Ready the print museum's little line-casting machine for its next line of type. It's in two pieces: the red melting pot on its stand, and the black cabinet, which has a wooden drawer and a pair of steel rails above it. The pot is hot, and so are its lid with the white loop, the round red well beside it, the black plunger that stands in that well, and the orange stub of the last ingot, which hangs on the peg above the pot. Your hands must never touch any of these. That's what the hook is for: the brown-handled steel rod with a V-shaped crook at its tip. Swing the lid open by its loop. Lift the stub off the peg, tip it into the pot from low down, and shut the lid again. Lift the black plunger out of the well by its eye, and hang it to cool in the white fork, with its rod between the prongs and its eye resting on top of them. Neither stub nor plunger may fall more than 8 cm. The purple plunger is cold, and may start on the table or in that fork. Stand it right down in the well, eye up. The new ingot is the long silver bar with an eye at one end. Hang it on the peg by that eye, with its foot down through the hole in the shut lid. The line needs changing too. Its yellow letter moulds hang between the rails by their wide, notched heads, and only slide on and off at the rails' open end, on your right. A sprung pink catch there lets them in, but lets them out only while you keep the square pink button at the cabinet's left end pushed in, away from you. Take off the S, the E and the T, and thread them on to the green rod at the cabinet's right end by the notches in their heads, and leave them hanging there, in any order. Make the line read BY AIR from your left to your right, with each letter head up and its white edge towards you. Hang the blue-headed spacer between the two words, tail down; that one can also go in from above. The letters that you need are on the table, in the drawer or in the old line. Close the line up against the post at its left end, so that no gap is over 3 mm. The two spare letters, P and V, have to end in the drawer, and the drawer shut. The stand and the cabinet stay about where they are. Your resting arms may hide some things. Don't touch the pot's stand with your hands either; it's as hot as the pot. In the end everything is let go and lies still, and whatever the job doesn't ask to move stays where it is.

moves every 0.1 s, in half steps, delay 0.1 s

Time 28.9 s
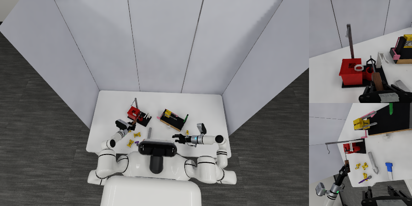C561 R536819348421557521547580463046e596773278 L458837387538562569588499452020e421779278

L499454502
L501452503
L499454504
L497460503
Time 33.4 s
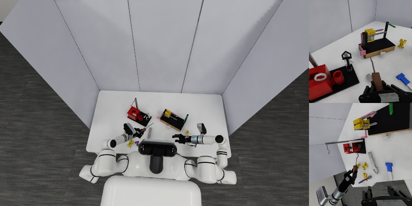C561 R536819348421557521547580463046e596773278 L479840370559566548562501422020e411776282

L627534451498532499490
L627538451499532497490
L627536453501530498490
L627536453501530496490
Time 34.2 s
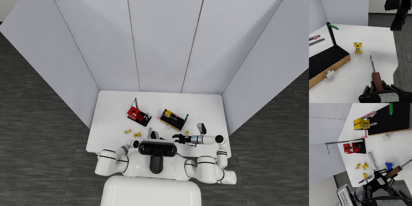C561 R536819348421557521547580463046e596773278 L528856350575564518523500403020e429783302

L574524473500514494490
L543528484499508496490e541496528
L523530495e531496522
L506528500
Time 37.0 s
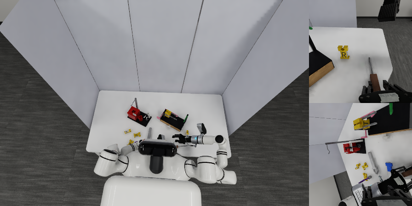C561 R536819348421557521547580463046e596773278 L538863344578561510514498401033e436781312

L405470509500502525485e403442574
L386466516502504534485e411448547
L363458521500504546490e417450528
L347458531500502552500e432450529
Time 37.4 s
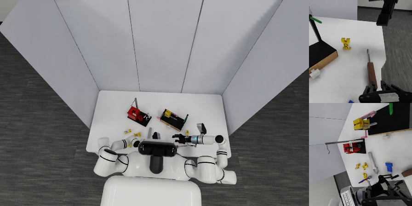C561 R536819348421557521547580463046e596773278 L522856343568573506516494401020e421773321

L360460531499500554500
L370462519493498554500
L376454521492500558500
L373452522489498566500
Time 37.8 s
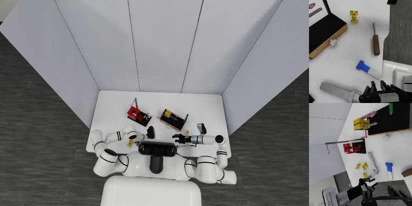C561 R536819348421557521547580463046e596773278 L494848347536593503519495402019e415763330

L393450520491498566500
L407454521492498565500
L434462515493498554500
L452468512494498546500
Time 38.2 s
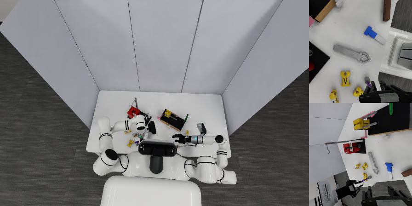C561 R536819348421557521547580463046e596773278 L473839350491600496523498403019e428752345

L470480507495498534500
L482486505497500522500
L491494501499500510500
L497498501
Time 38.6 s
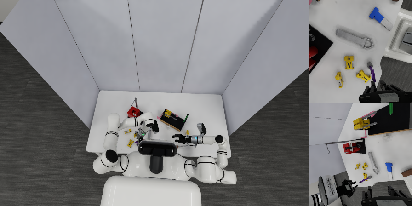C561 R536819348421557521547580463046e596773278 L467835351471595493525500403019e440749349

hold
hold
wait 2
L494516500
L490532497500504500500
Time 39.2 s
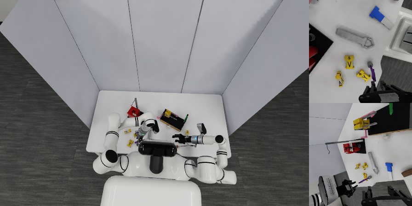C561 R536819348421557521547580463046e596773278 L467836352470595493525500403019e441749349

L487542496
L487544496
L489536496
L493526496
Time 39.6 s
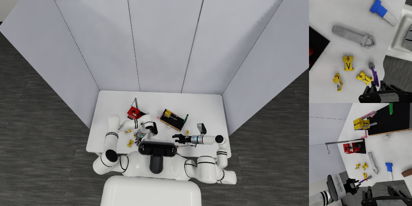C561 R536819348421557521547580463046e596773278 L464843351470595493523500403019e439752347

L498512499
L500504500
hold
hold
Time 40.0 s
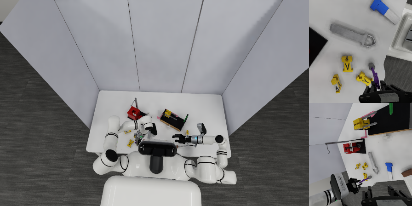C561 R536819348421557521547580463046e596773278 L463846350470595493523500403019e439753346

L501502503500500500481
L501502503500500500481
L502500501500500500491
L500500500500500500496
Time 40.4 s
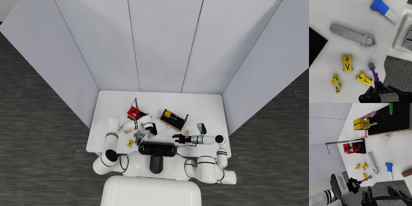C561 R536819348421557521547580463046e596773278 L463846351469595493523500403005e439753347

L500500500500500500495
L500500500500500500495
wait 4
L500486500
L500472500
L501464517501510498495
L500466534499518497495
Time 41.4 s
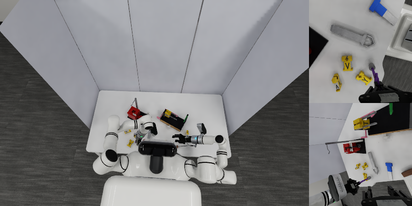C561 R536819348421557521547580463046e596773278 L464843351470595493521500402005e439752347

L502466566499536496495
L505466590500550494495
L507460614502562492495
L508456625502570492495
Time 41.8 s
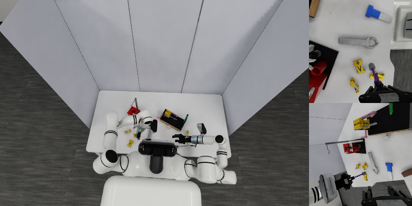C561 R536819348421557521547580463046e596773278 L465836364473596501489498401005e438745351

L508456631505570497495
L508460631506570500495
L509468621506566502495
L504476611508558502495
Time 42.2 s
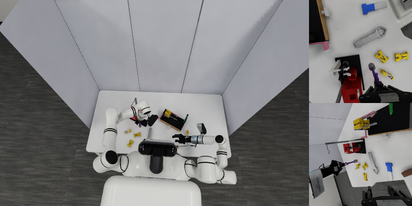C561 R536819348421557521547580463046e596773278 L468828390479597516439499421005e439737353

L504488585505546504495
L503498570505536504495
L504504545503522503495
L504504527502512501495
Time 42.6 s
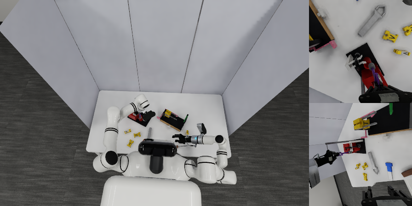C561 R536819348421557521547580463046e596773278 L468827406483595525417500445005e442734354

L501502511502506501495
L499502504
hold
hold
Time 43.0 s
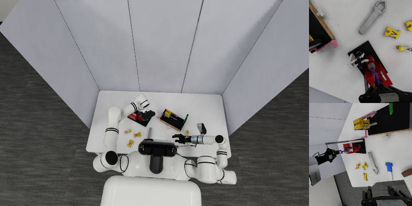C561 R536819348421557521547580463046e596773278 L469827409484595526414500448005e443735354

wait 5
L499508502500498500495
L499518504498496499495
L500522500
L503520499
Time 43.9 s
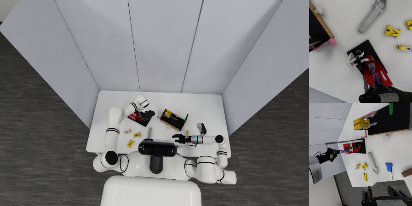C561 R536819348421557521547580463046e596773278 L468829409483595526415500447005e444736354

L505518497
L501518498
L503522499
L501528498
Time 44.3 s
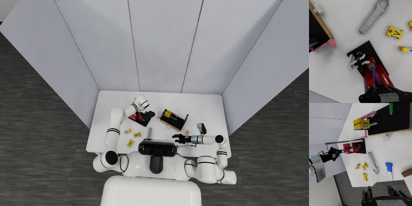C561 R536819348421557521547580463046e596773278 L468833409484595526415500447005e446738353

L501532498
L501536498
L501530498
L503524497
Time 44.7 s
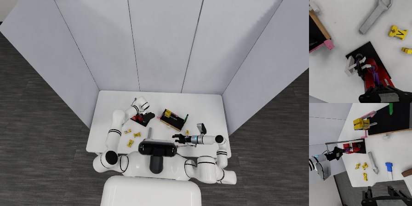C561 R536819348421557521547580463046e596773278 L468839409484595526415500447005e448741352

L503514499
L503506499
hold
hold
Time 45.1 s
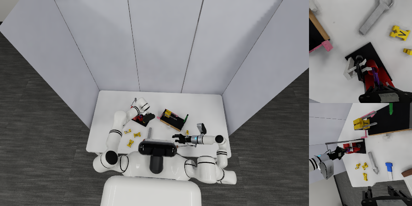C561 R536819348421557521547580463046e596773278 L468841409484595526415500447005e449743351

hold
hold
L501500498500498500514
L501500498500498500514
L500500500500500500511
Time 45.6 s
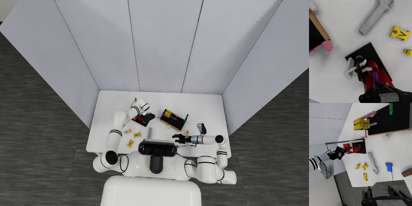C561 R536819348421557521547580463046e596773278 L468841409484595526416500446011e449743351

hold
hold
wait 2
L504484495
L505470491
